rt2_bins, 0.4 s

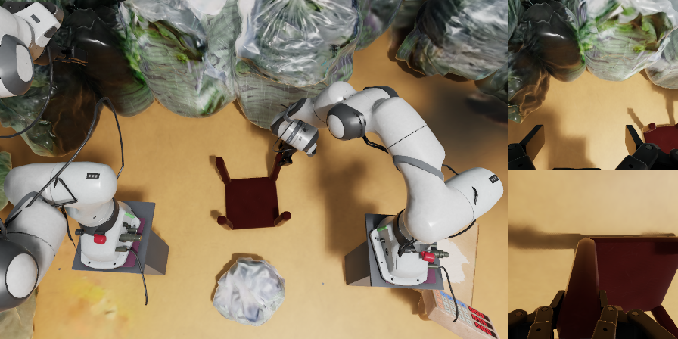R 413 -95 200, -18 35 -92, -98 -17 13, 41. L 343 530 900, 47 -1 -88, 1 -100 2, 88. Camera -290 -3 1648, 41 1 -91, 5 -100 1

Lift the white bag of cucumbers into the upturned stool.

0 127 128 128 128 128 129 52 108 70 74 99 195 156 1
